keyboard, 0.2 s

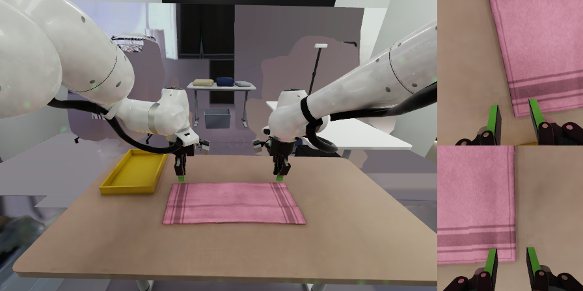R 256 449 628, 0 100 -1, 0 1 100, 40. L -141 449 616, 0 100 0, 4 0 -100, 40. Camera 498, 1 45 89, 100 -2 0

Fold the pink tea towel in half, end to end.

R> f14 L> f14
